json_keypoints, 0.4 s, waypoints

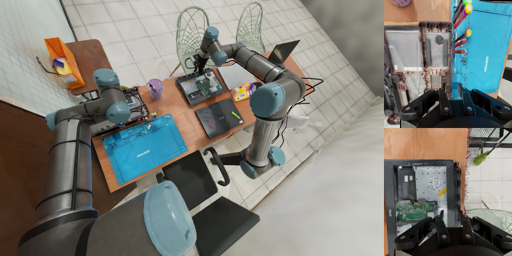R 758 -287 65, 0 0 -100, 100 4 0, 44. L 561 327 100, -17 21 -96, -98 -2 17, 38. Camera 252 203 822, 16 -32 -94, -44 -87 22
{"right": {"points": [758.0, -286.3, 185.4, 725.8, -287.8, 65.4, 790.2, -285.2, 65.4]}, "left": {"points": [581.8, 302.6, 215.4, 532.6, 326.7, 104.8, 589.5, 328.1, 94.9]}}

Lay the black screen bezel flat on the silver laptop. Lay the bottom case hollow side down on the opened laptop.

{"right": {"points": [757.1, -285.0, 171.5, 724.0, -286.5, 51.7, 788.8, -283.8, 51.3]}, "left": {"points": [581.4, 303.7, 205.8, 532.2, 327.8, 95.2, 589.2, 329.2, 85.2]}}
